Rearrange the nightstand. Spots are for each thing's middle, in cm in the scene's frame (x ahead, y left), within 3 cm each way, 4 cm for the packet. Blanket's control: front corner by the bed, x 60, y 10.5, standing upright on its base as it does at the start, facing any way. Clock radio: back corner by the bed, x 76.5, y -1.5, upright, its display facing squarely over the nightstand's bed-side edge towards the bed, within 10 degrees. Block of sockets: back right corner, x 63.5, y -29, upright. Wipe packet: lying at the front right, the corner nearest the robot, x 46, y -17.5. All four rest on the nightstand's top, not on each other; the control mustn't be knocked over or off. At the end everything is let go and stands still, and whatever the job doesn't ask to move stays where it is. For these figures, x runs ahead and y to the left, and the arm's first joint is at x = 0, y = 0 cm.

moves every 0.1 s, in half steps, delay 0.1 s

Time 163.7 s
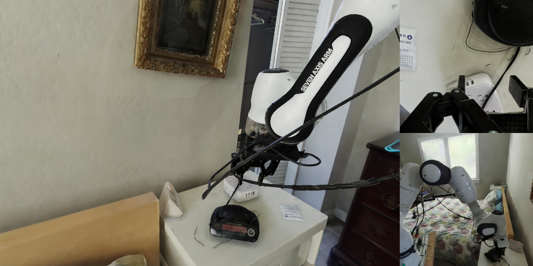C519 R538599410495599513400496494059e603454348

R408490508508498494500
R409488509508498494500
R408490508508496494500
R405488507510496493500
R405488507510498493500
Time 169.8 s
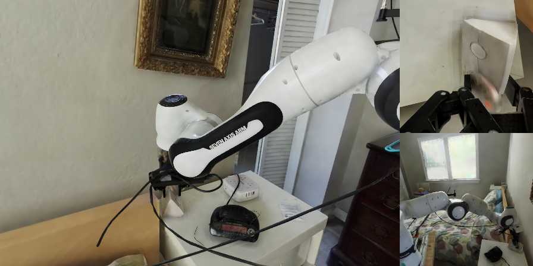C519 R478614415495595529402501478044e583510346

R497500502497500502460
R497500502497500502460
R497500502497500502460
hold
hold
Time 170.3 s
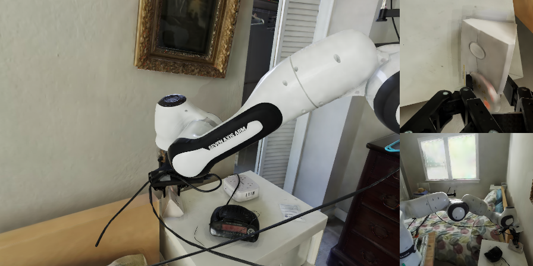C519 R478614415495595530402502479042e583511347

hold
hold
R502482503
R505466504
R513442501
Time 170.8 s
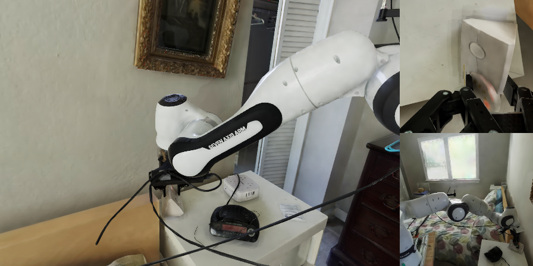C519 R478614416495595529402501479042e583511347

R520420498
R535400488
R550386478
R548412471
R544442469498496497490
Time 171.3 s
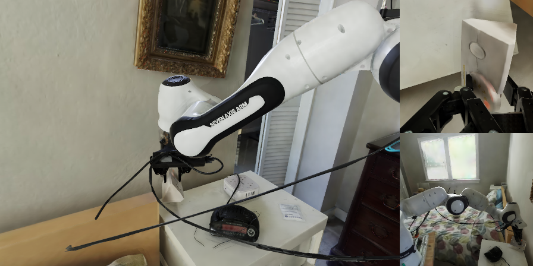C519 R479601419493595530402499481042e583500347

R538472471498496497490
R532492476
R526498482
R520494486
R515490487
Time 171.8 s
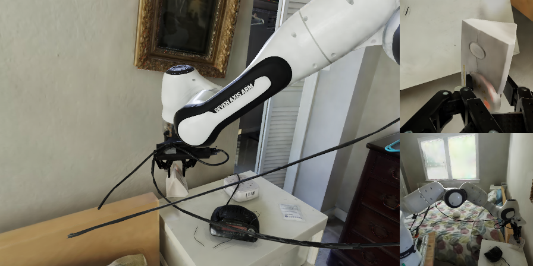C519 R482597417495596528402500481042e583490345

R514486488
R514486488
R514486488
R514486488
R514486488
R514486488
R518490487
R526502489
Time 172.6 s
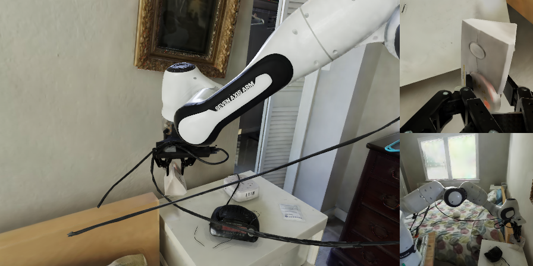C519 R480594416492595529402498480042e583489345

R530518491498498494490
R533528494498500494490
R531534496498500494490
R529534497498500494490
R527532496498500494490
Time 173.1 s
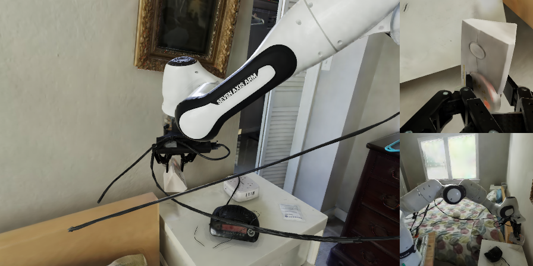C519 R480592416491595529402498479042e584486344

R527530496498500494490
R525530497498500494490
R527530496498500494490
R527530496498500494490
R525530497498500494490
R532530480498490494490
R540528463498482494490
R553528436498468494490
R564526417497458492490
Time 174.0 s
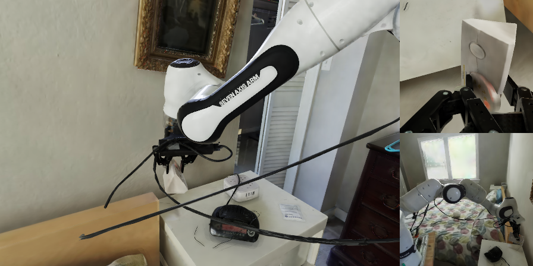C519 R481592414489595529404497473042e584483343

R573524401496452491490
R580522394496448491490
R583520392496446491490
R585518390497446492490
R583518392495446493490
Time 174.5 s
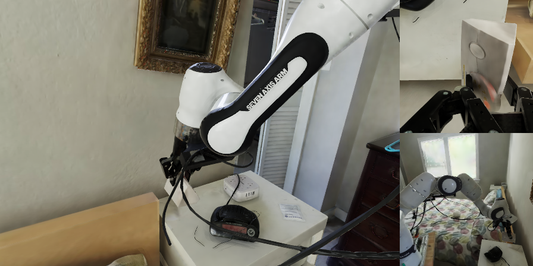C519 R486593399481595526417499444042e588471339

R581516393495446493490
R581516395495446493490
R579514399495446493490
R575516404495446493490
R573518408497446495490
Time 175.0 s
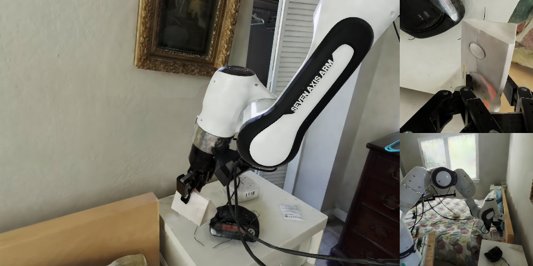C519 R495594380475595519441500419042e594460338

R566524420497450495490
R562532428497454495490
R555554442498468497490
R548570457498482497490
R540578467498492497490
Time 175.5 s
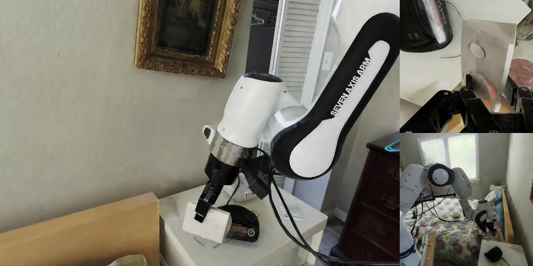C519 R503596367472595511465501406042e597456340

R530580477498496497490
R520578486
R514572493
R512566496
R509558499
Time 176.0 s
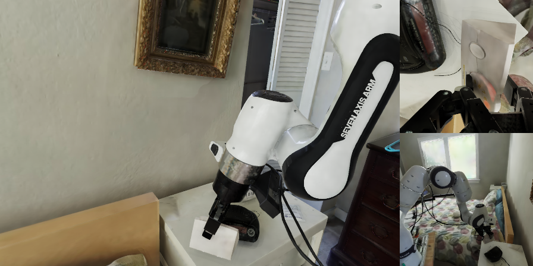C519 R507604363472595510468500405042e595459340

R506554501
R503552501
R501552502
R501554502
R501552502
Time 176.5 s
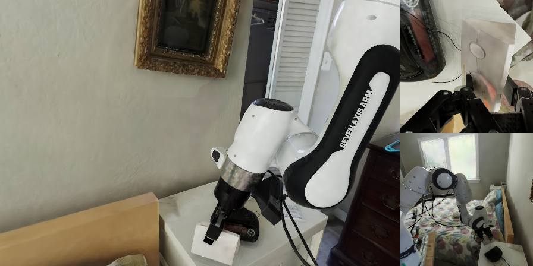C519 R508608363472595510468500405042e593461340

R501548502
R503542501
R502538499
R502536499
R503536501
